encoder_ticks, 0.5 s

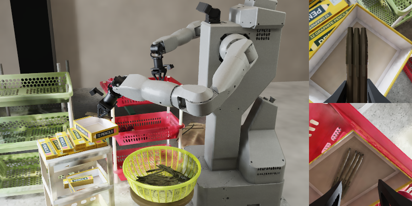R joints -62 -93 75 132 1 12 80, 328 -345 678, -12 11 -99, 64 77 1, 48. L joints 63 51 -70 -97 103 49 -34, 694 167 659, 50 -26 -83, -37 -93 6, 26. Camera 588 1736 1286, -10 -93 -34, -99 11 0
1343,989,2898,3549,2055,2187,2962,48,2761,2626,1247,947,3224,2608,1666,26

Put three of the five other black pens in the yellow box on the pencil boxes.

1343,989,2898,3549,2055,2187,2962,49,2759,2626,1247,946,3224,2604,1662,22
